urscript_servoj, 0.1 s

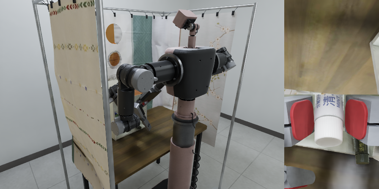R joints -40 112 22 -76 6 87 66, 432 64 205, 61 25 -75, 18 -97 -18, 23. L joints -93 -90 -90 115 -31 -110 64, 302 93 121, 8 -48 -87, 98 20 -2, 106. Camera -596 848 805, 72 -60 -34, -64 -77 0
servoj([-0.7057, 1.9630, 0.3924, -1.3228, 0.1120, 1.5119, 1.1594]) # right
rq_move(199) # right
servoj([-1.6261, -1.5675, -1.5780, 2.0126, -0.5486, -1.9184, 1.1100]) # left
rq_move(0) # left

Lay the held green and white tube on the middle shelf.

servoj([-0.7155, 1.9651, 0.3938, -1.2784, 0.1054, 1.4696, 1.1492]) # right
rq_move(200) # right
servoj([-1.6040, -1.5958, -1.5681, 2.1187, -0.4821, -1.9585, 0.9900]) # left
